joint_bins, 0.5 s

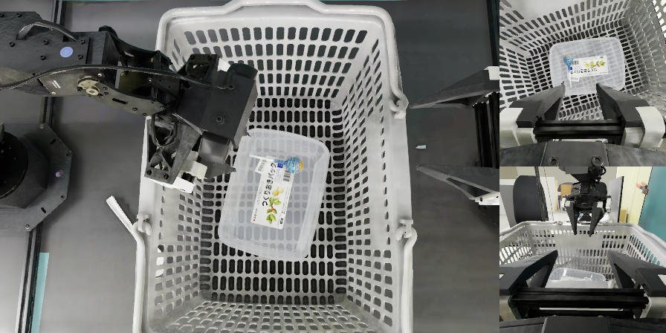R joints 0 -57 69 0 -17 0, -4 -187 312, -1 100 9, 100 1 2, 66. L joints 2 -7 9 -9 58 23, -10 39 260, -12 -51 -85, -96 29 -4, 44. Camera -163 -14 793, 24 6 -97, 3 -100 -5

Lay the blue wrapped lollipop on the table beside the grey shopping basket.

128 128 128 128 128 128 253 130 158 118 127 113 126 190
